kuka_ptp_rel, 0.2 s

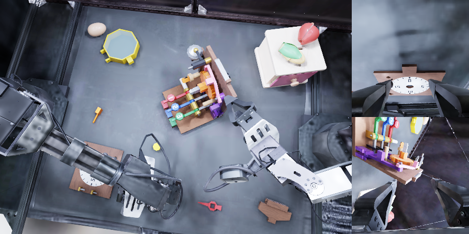R joints 29 -14 38 -67 71 2, 24 -122 228, 69 55 -48, 18 51 84, 67. L joints -22 34 -8 -8 92 -15, -171 135 49, 5 51 -86, -99 11 0, 53. Camera -128 -18 718, 23 4 -97, 13 -99 -1

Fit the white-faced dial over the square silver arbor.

R: GRIP(67.4)
L: PTP_REL {A1 -0.22, A2 -0.08, A3 1.94, A4 -0.11, A5 -2.00, A6 0.10}
L: GRIP(53.8)
